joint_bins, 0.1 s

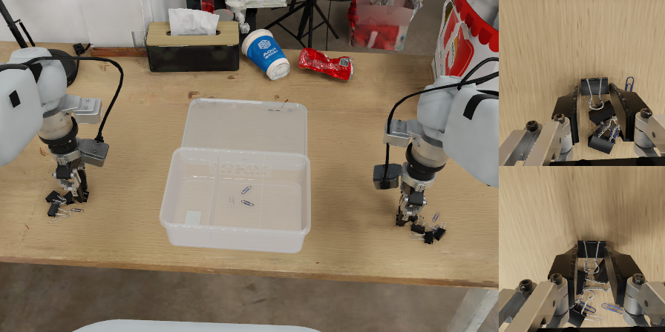R joints 47 70 -128 51 67 -11 -61, 629 -306 14, 0 0 -100, 99 -16 0, 26. L joints -39 -70 122 -35 -58 0 69, 660 338 15, 0 0 -100, -100 -4 0, 27. Camera 8 -15 865, 66 1 -75, 4 -100 1

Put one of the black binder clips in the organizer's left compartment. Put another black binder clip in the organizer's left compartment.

128 127 131 128 125 126 127 0 128 128 128 128 128 128 128 0
